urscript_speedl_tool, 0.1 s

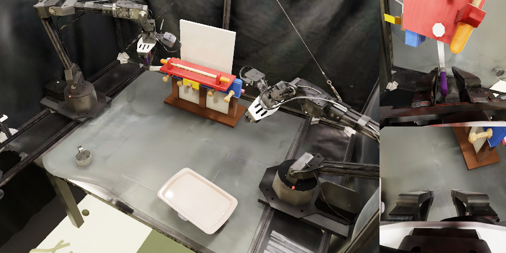R 197 641 746, -39 82 42, 71 -2 70, 29. L -168 641 1066, 1 100 0, -13 0 -99, 31. Camera 855, 0 68 74, 100 0 0

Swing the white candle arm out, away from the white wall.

speedl(in_tool([0.000, 0.000, 0.000, 0.00, 0.00, 0.00]), a=5) # right
rq_move(131) # right
speedl(in_tool([0.007, 0.050, -0.001, 0.00, 0.00, -0.42]), a=5) # left
rq_move(130) # left
